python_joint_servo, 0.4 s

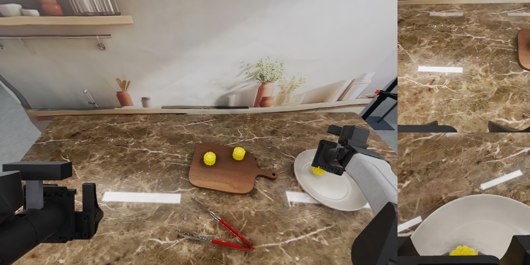R joints -25 138 117 -28 1 2, 536 -471 35, 58 -29 -76, -45 -89 0, 39. L joints 8 67 66 -45 5 6, 297 252 204, 70 0 -71, 0 -100 0, 74. Camera 160 -7 625, 69 0 -73, 0 -100 0
right.servo_j([-0.436, 2.413, 2.036, -0.486, 0.022, 0.028])
right.gripper.move(0.039)
left.servo_j([0.131, 1.163, 1.155, -0.792, 0.094, 0.099])
left.gripper.move(0.074)

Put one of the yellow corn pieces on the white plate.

right.servo_j([-0.435, 2.453, 2.058, -0.467, 0.025, 0.031])
right.gripper.move(0.000)
